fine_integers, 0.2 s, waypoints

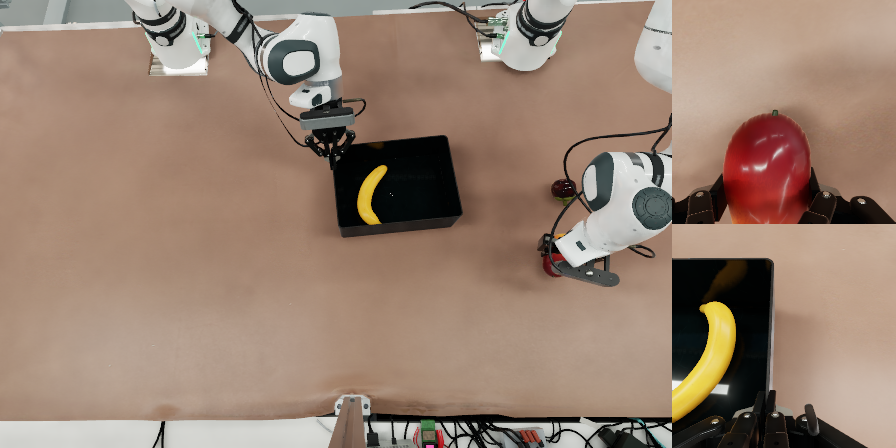R 416 -21 91, 60 9 -80, 15 -99 0, 6. L 625 548 26, -1 1 -100, -24 -97 -1, 62. Camera 889 57 1028, -31 -6 -95, -5 100 -5
41640,-2093,9075,-29279,-2183,-9850,584,62486,54832,2639,-31101,3803,97,6244

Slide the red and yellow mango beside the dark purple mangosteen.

41633,-2079,9058,-29280,-2180,-9842,0,58730,56883,4115,-31054,4751,44,2243
